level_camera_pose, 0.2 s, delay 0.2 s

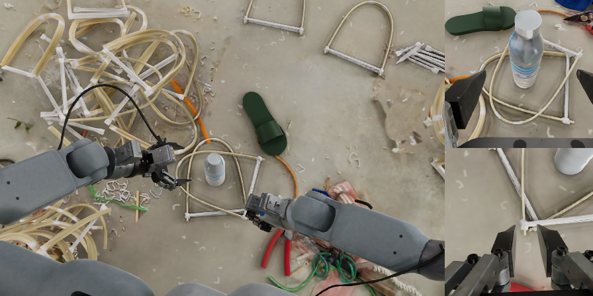R 78 1329 204, -41 90 15, 32 -1 95, 22. L -93 1221 316, 69 70 17, 24 0 -97, 87. Camera 1454, 0 96 28, 100 0 0
R520832301459590515532499595022 L477805329569570517524500403087

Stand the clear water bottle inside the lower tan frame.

R519832301459590514532499595022 L477805329569570517524500403088
